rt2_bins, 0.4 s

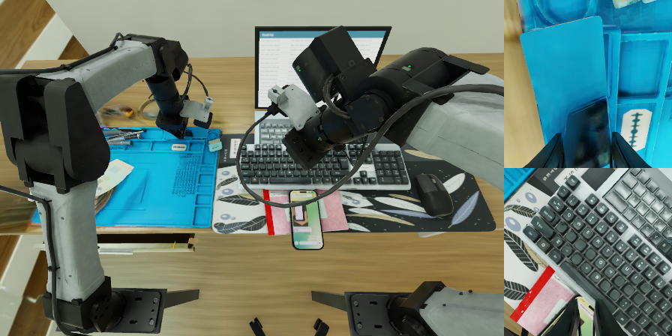R 294 -75 179, 29 28 -92, 70 -72 0, 12. L 441 214 33, -4 1 -100, -100 3 4, 32. Camera 55 0 564, 45 2 -89, 1 -100 -1

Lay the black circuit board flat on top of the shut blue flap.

0 128 128 128 128 128 128 225 129 128 128 129 129 130 143
